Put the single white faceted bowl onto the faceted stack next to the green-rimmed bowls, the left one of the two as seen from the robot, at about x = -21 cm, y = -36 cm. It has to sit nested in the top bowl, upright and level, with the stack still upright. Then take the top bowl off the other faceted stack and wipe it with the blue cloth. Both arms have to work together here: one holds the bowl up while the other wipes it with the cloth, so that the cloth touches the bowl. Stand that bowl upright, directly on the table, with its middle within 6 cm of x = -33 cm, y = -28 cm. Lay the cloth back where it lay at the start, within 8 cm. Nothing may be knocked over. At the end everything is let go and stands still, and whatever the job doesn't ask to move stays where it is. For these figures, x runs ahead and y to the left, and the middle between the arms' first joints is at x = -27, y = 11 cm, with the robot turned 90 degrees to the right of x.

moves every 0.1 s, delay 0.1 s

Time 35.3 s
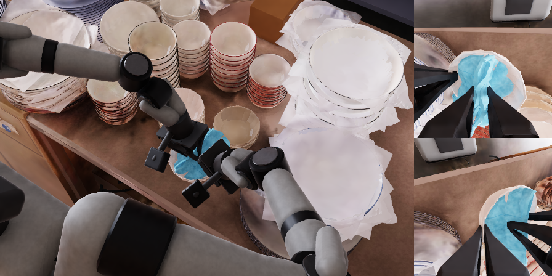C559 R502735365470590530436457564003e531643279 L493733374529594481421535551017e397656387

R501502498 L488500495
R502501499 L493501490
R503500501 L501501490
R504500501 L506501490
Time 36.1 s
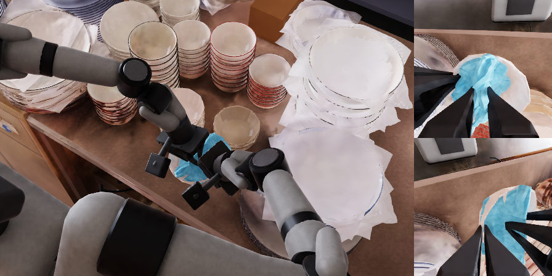C559 R502735364470591530436458564003e531643279 L494734371530594482421535551017e397656387

R497501499 L495499512
R497501498 L490500510
R497501498 L489499508
R498501498 L490500509
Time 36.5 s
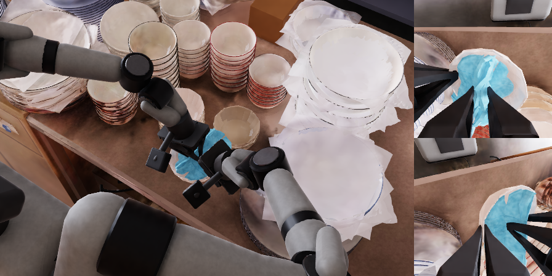C559 R502735365470591530436457564003e531643279 L494734374529594481421535551017e397656387

R498501498 L492500505
L491499503
L491499503
L491500502
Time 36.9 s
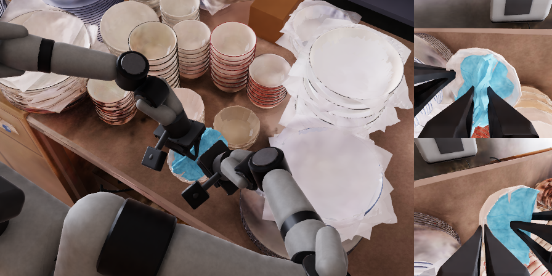C559 R502735364469590530436457564003e531643279 L492733374529594481421535551017e395656387

L491500501
L492500502
L493500503
R502499501 L495501504
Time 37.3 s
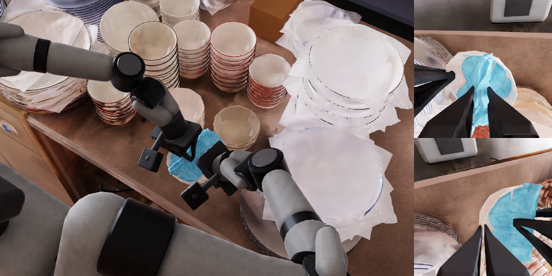C559 R501735364469590529436457564003e531644279 L490733374529594481421535551017e394655387

R502499501 L495501504
R502499501 L495501503
R502499501 L495501503
R502499501 L496501503
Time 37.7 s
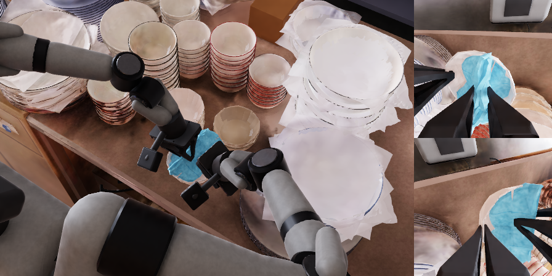C559 R501735364469590529436457564003e531644279 L490733374529594481421535551017e394655387

R502499501 L497501502
R501499501 L498501501
R501499502
R501500501
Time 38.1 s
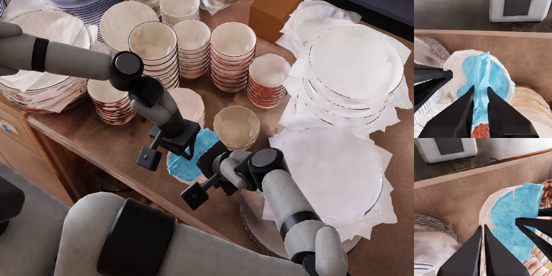C559 R501735364469590529436457564003e531644279 L489733374529594481421535551017e393655387

hold
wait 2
R501504501501503501497 L497486503
R501508501501506501497 L495472505
R500512501500508501497 L485468508499499498490
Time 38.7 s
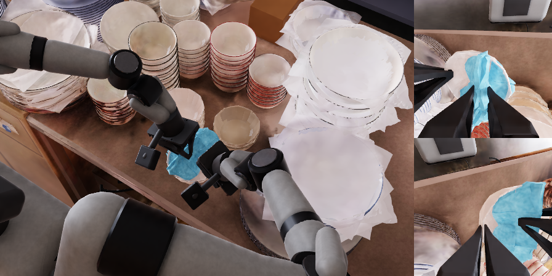C559 R502736365470590531437457565003e531644279 L488731375529594481421534550017e391653387

R497515497499508502497 L477472509499497496490
R493516494499507503497 L475479510499496497490
R492516494499506503497 L474490509499495496490
R493516493498506503497 L471499504498495495490
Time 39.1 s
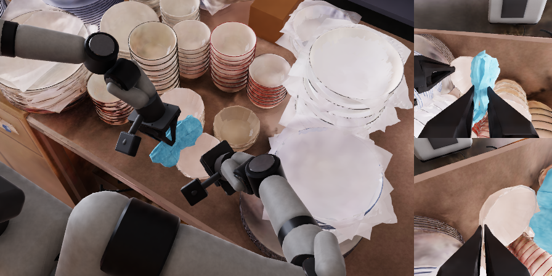C559 R504739367474590536444456570003e531646278 L479722378532593481420537547017e381645385

R494515494498507502497 L466505504497493495490
R494516495499508502497 L468512508497492495490
R493516495499507503497 L470517507497492495490
R492516494499507503497 L472519506497493495490
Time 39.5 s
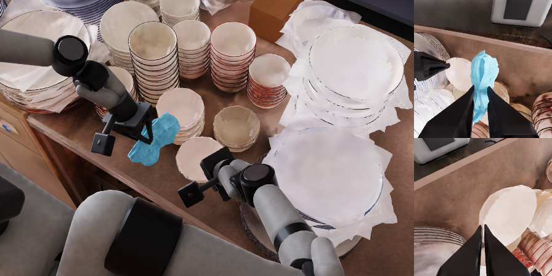C559 R504743367477589538452455576003e531649278 L466725380539590481419544540017e370641381

R493516494499507503497 L479523506498496496490
R492517494498507503497 L486529508
R492515495498507503497 L491530507
R492515495499506503497 L497531504
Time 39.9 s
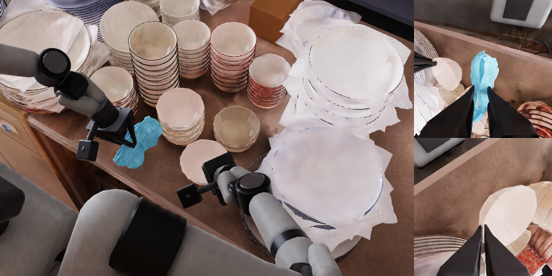C559 R505748367480589540462455580003e531651277 L456736383543589482419546535017e365644378

R492515494499504502497 L503530503
R492514495499503502497 L505529503
R493511495 L507517503
R494510495 L508512503
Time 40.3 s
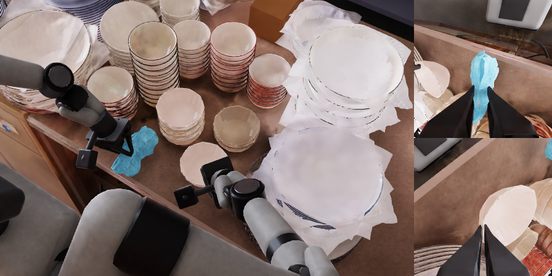C559 R504751366481589542467454582003e531654278 L453749384542589481418546534017e367651380

R496510495 L507512504
R495510494 L506514503
R494509495 L506511502
R495509495 L508507503
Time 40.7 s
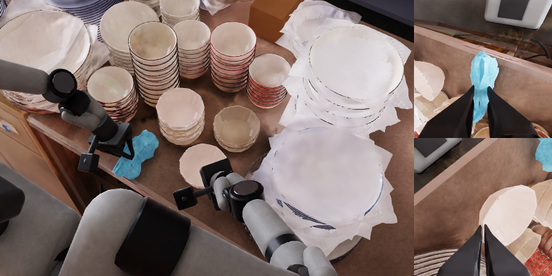C559 R503753366480589541468454583003e531655278 L453754385542589481418546535017e369655380

R496508495 L508505502
R496507495 L508504501
R496507495 L508503501
R495507495 L508502502
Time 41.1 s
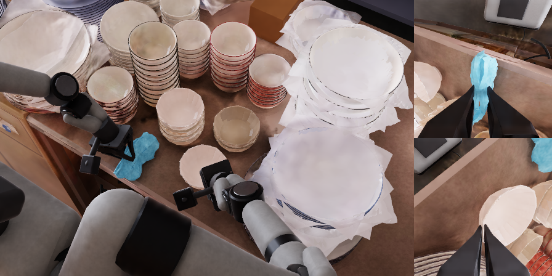C559 R503754366480589541468454583003e531656278 L453757386542589481418546535017e370657380

R495507495 L507503502
R495507495 L507503501
R497505497 L506502501
R498504497 L506500500
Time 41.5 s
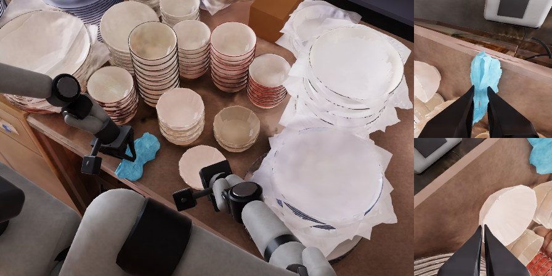C559 R503755366480589541468454583003e531656278 L453759387543589482418546535017e370658381

R498504497 L507498501
R498503497 L508497501
R499502499 L508497500
L508497501
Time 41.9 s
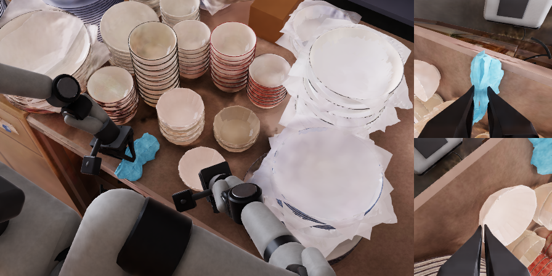C559 R503755366480589541468454583003e531656278 L453759387543589482418546535017e370658381

L505498500
L503499500
hold
hold
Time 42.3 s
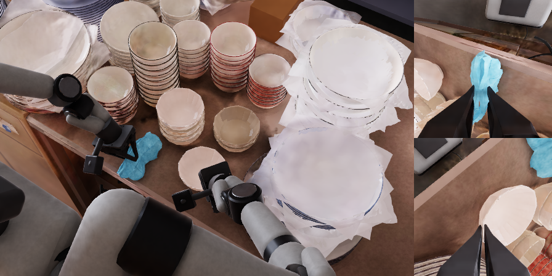C559 R502755366480589541468454583003e531657278 L454759387544588482419547535017e371659381

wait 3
R500500499500500500532 L500500500500500500535
R500500499500500500532 L500500500500500500535
R500500499500500500525 L500500500500500500528
R500500499500500500506 L500500500500500500508
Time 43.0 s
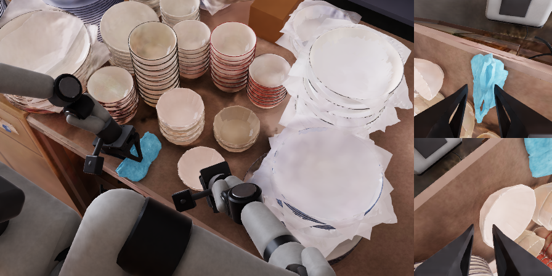C559 R502755366480589541468454583031e531657278 L454759387544588482419548535046e371659381

hold
hold
hold
R501492496 L494491502
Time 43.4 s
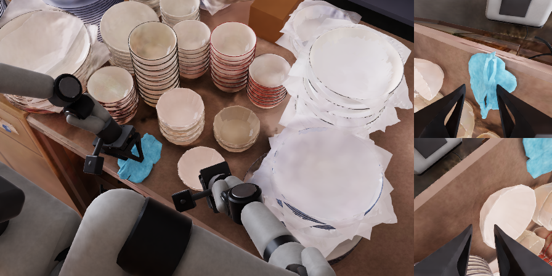C559 R502755366480589541468454583033e531656278 L454759387544588482419548535050e371658381

R503484493 L488483505
R505473492 L482471506
R507466492 L479464509
R504464494 L484459504
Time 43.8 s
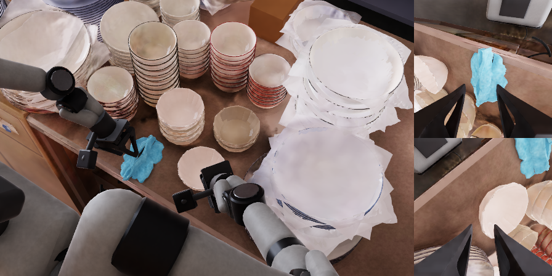C559 R504748364480588542468453582034e531651275 L451752388544588481420548534050e368653380

R502465494 L489458502
R500479496 L493474500
R499492497 L494491503
R498500497 L494501501
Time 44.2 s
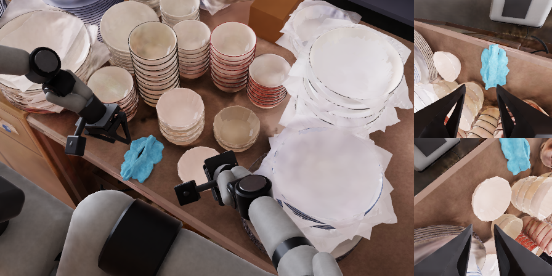C559 R505737363481588543467453582034e531643271 L449738388546587481421550535050e363643377

R497501497 L494502501
R497500498 L494502500
R497500498 L495501501
R497500498 L496501500
hold
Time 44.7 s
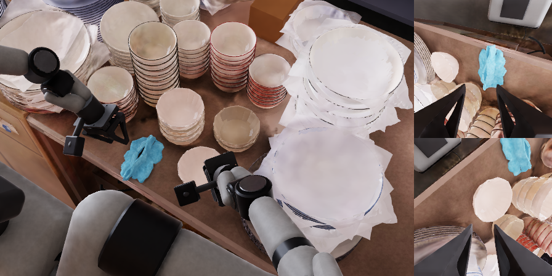C559 R505737362481588543467453582034e531643271 L448739388545587481420549535050e363643377

hold
hold
hold
hold
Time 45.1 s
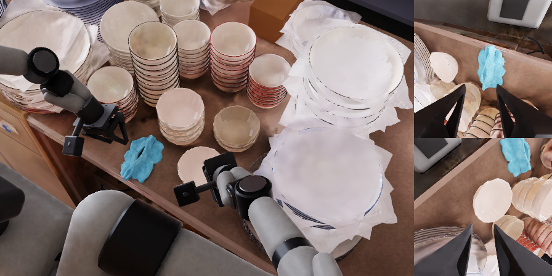C559 R505737362480588542467453582034e531643271 L448739388545587481420548535050e363643377

hold
hold
hold
hold
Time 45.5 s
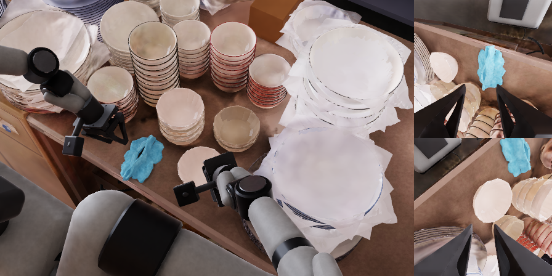C559 R504737362480588542467453582034e531643271 L448739388545588481420548535050e363643377

hold
hold
hold
hold
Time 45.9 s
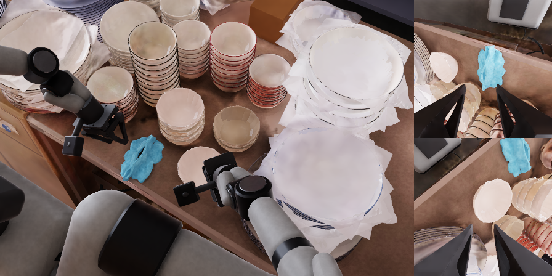C559 R504737362480588542467453582034e531643271 L448739388545588481420548535050e363643377

hold
